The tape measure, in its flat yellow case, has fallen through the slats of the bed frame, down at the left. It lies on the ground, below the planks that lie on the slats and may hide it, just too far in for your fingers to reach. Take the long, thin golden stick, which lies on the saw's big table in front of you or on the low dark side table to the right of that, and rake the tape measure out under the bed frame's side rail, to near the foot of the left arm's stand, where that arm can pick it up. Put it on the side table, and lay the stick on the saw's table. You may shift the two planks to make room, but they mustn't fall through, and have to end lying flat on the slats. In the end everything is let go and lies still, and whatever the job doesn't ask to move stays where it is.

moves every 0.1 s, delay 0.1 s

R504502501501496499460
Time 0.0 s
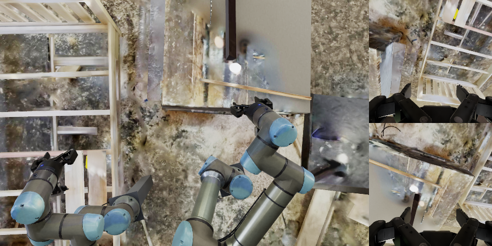C586 R566745292487589545403498477088 L386740243485586549404499473088

R508505501502493497460
R518512502503484494460
R524516503505478492475
R535521505507469489491
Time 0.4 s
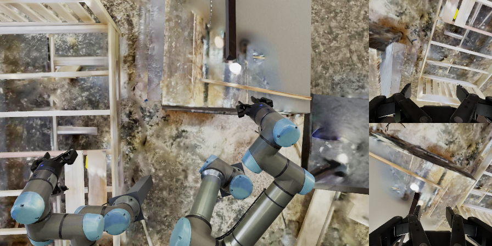C586 R570748292486588546407503465050 L386740243485586549404499473088

R539524506508466488500
R544527505509463487500
R544528505510463487500
R546528504511463487500
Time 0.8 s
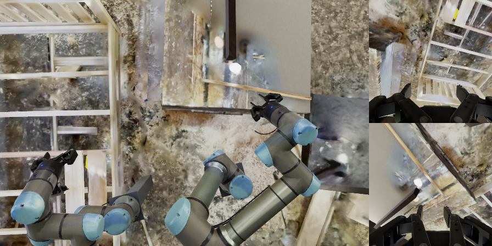C586 R584756295479586547431521431044 L386740243485586549404499473088

R546528505512464487500
R547529504513464487500
R547529504514464487500
R547529504515464488500
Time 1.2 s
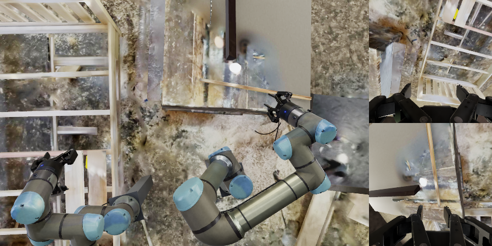C586 R601766296471582549474542413044 L386740243485586549404499473088

R548528504515465488500
R549528504516465488500
R550528504517466488500
R550528504518466488500
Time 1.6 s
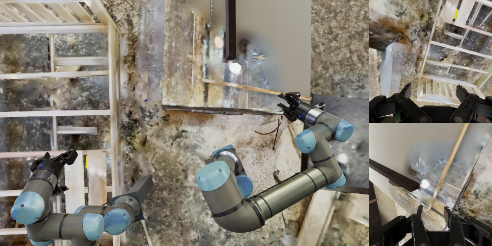C586 R618777298460578549519559422044 L386740243485586549404499473088

R550528504519466489500
R551528504520466489500
R551529504521466490500
R552529505521467490500
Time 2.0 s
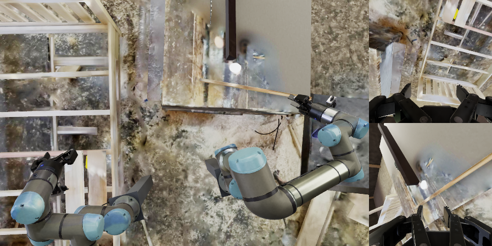C586 R636787300449572548555570454044 L386740243485586549404499473088

R551529505522467490500
R552529505522468491500
R552529504523468491500
R552529505523468492500
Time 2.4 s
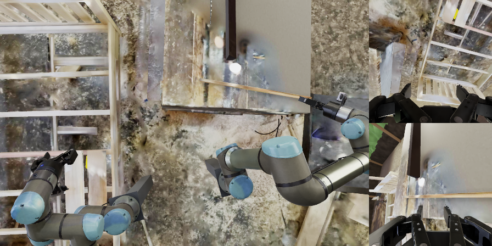C586 R655797302438565544573568501044 L386740243485586549404499473088

R552529505524468492500
R552529505525469493500
R552529505525469494500
R551529505526469495500
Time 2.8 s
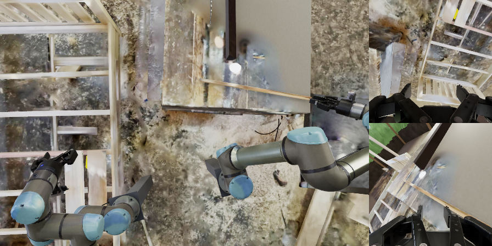C586 R674807304428559536569554549044 L386740243485586549404499473088

R551529506526469495500
R549528506527470495500
R549528506527470496500
R540530506524473497500
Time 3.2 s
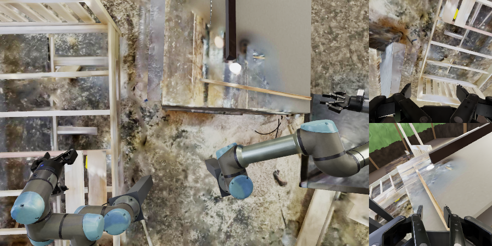C586 R692817307419553525545527585044 L386740243485586549404499473088

R532532506522476498500
R517532505515484498500
R509530504512488499500
R498523503505495500500
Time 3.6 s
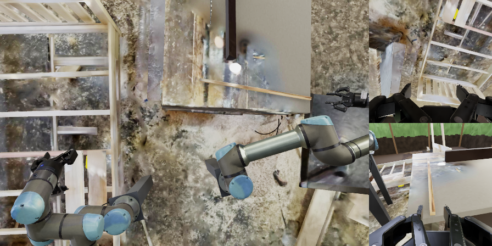C586 R703828309415550516520503598044 L386740243485586549404499473088

R495518502503497500500
R494509501
R498502501
hold
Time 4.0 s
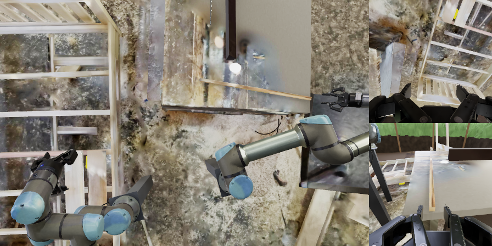C586 R701834310414549514516500599044 L386740243485586549404499473088

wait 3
R494502501
R488505502
R476510504
R470513505
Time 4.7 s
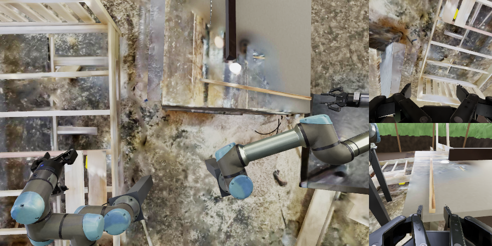C586 R699835310414549514516499599044 L386740243485586549404499473088

R467515505
R470515505
R474514505
R476513505
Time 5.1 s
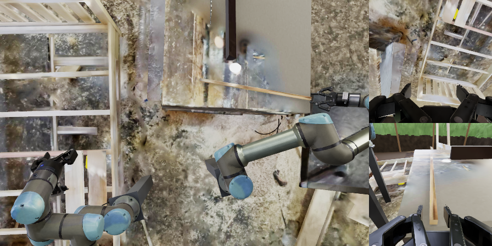C586 R688841312414549514516499599044 L386740243485586549404499473088

R484509504
R489505502
R496502501499500500460
R497501500499500500460
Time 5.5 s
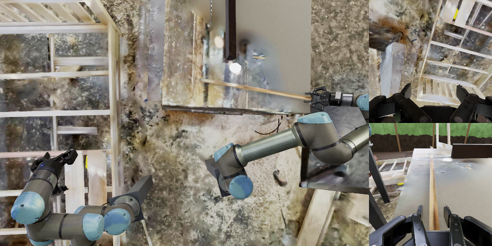C586 R682844313414549514516500599043 L386740243485586549404499473088

R499500501500500500460
R499501500500500500475
R499500500500500500483
R499500500500500500483
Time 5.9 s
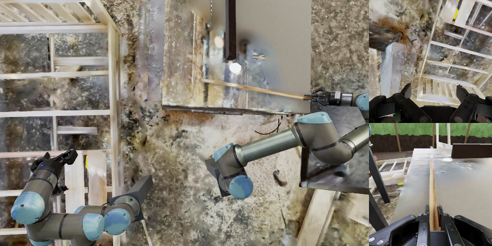C586 R682844313414550514516500599018 L386740243485586549404499473088

R500491500500500498483
R500482500499500496490
R499462496496501493490
R498449493493502492490
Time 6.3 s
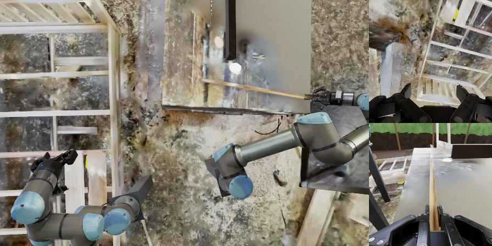C586 R682840313416552514516500599018 L386740243485586549404499473088

R494437483485505492490
R491436476479508493490
R486439468470512495490
R485444467466514497490
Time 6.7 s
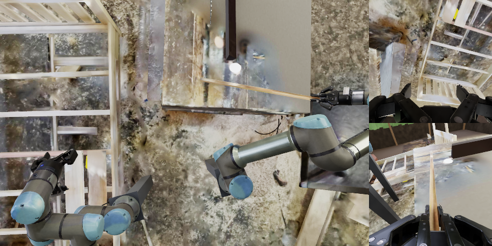C586 R679819306422562508524517596018 L386740243485586549404499473088

R483451469461516501490
R483455473460516504490
R483458476458517505490
R483459477458518506490
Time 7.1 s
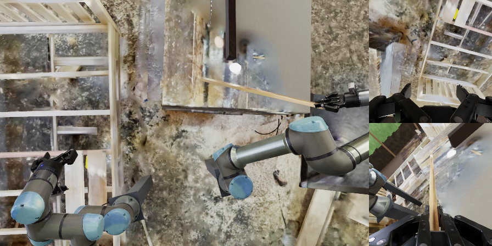C586 R674801295422562493540559571018 L386740243485586549404499473088

R481461478458519507490
R481462479459521508490
R481460480462520507490
R481459482464520507490
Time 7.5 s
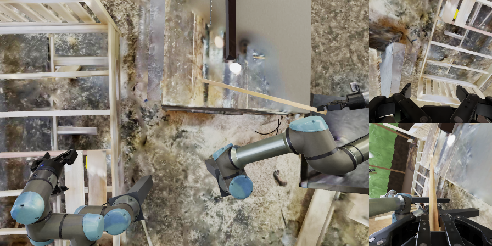C586 R667786287414549483545587521018 L386740243485586549404499473088

R484453486473515505490
R487449488480512503490
R492457493491506500490
R494467495496503499490
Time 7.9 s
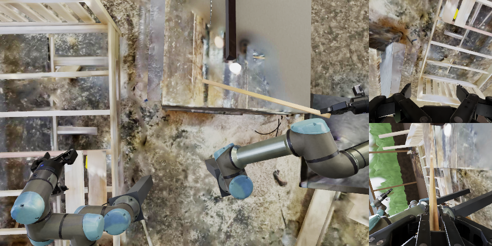C586 R662770282409539485541590484018 L386740243485586549404499473088

R498484499
R499492499
hold
hold
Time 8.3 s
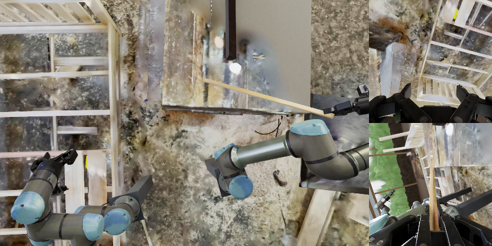C586 R661764282409539485542589482018 L386740243485586549404499473088

hold
R494505496501499501490
R488509493502497502490
R473521487505493504490
R463528483507490505490
R449539476509487507490
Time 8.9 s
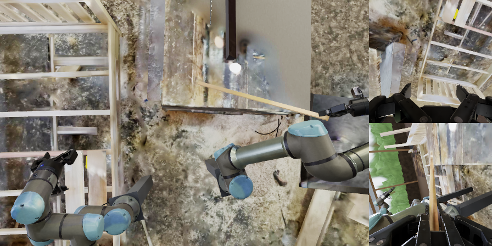C586 R655768279409537482539591487018 L386740243485586549404499473088

R444543473509486507490
R438547472507487506490
R438547473505489505490
R438548473501491503490
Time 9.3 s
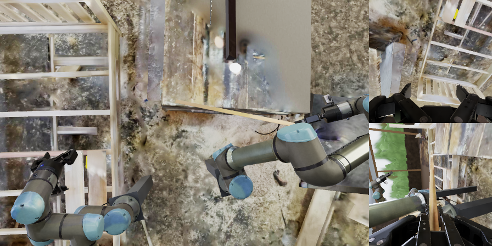C586 R635784269410531471532595502018 L386740243485586549404499473088

R438548473499492501490
R438548474497494498490
R438548475496495497490
R438549475495497496490
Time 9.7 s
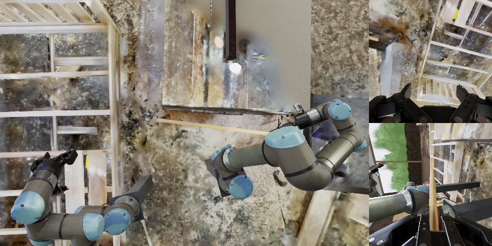C586 R612802259413530462531595504018 L386740243485586549404499473088

R438549476495497495490
R438549476496498493490
R438549477496498492490
R438550477496499492490
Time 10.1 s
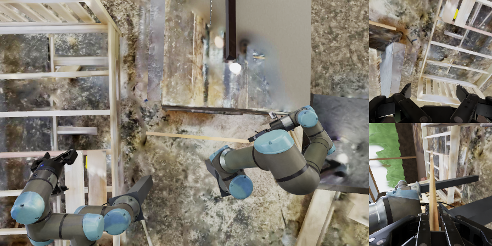C586 R590819249416534457538592499018 L386740243485586549404499473088

R438551478496499492490
R439552478497499492490
R439552479498498491490
R440552479499498491490
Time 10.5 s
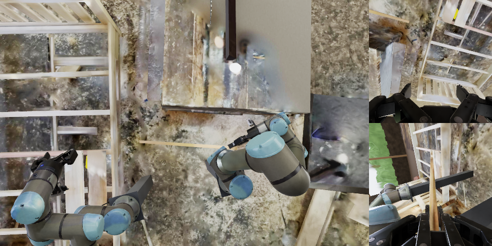C586 R568838241421541455548588496018 L386740243485586549404499473088

R439553479499497491490
R440554479499497492490
R440554480499496492490
R441554480500496493490
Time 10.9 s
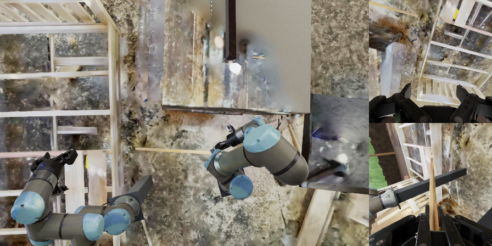C586 R547858233428549452557582498018 L386740243485586549404499473088

R440554480501495493490
R440555480501495493490
R441556480502494493490
R442556480502493494490
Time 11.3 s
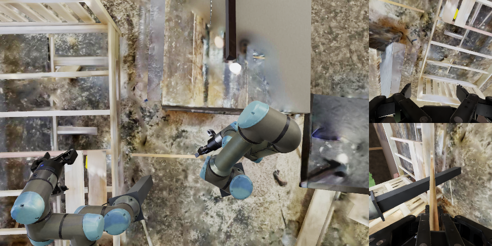C586 R526877226436557448565576503018 L386740243485586549404499473088

R442557480503492494490
R442557481503491495490
R442558481504491495490
R443557481504490496490
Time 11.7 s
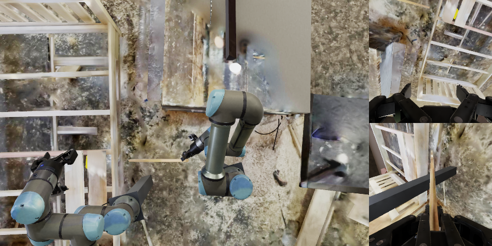C586 R505898219446563445570571513018 L386740243485586549404499473088

R443558481505490496490
R445559482504490498490
R446560483504491500490
R450562485503493502490
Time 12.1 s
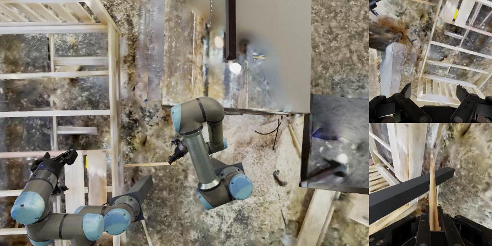C586 R485919212455569443570567525018 L386740243485586549404499473088

R453564485503495503490
R458567486501499506490
R461569486500501508490
R465570486499503511490
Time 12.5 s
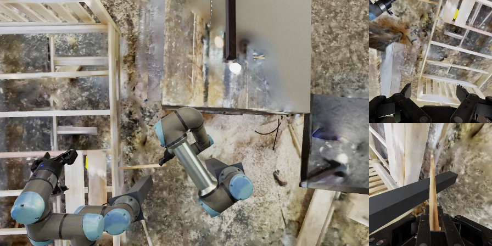C586 R468942207454568442565570531018 L386740243485586549404499473088

R467571485500502512490
R471572485499503514490
R473573487498502515490
R481567491497502514490
